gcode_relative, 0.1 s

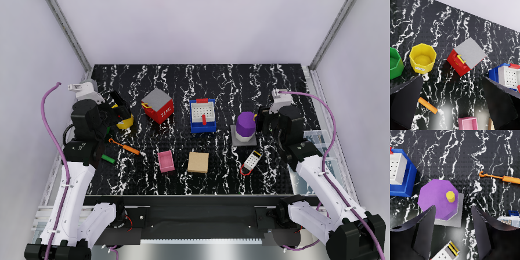R 319 -230 197, 90 17 -40, 17 -98 -2, 46. L 309 291 281, 95 2 -32, 12 -94 31, 86. Camera -176 11 952, 51 1 -86, 0 -100 -1

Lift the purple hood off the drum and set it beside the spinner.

T1 G91 G1 X-0.5 Y1.3 Z-1.7 A-0.2 B0.2 C0.3 S45.3
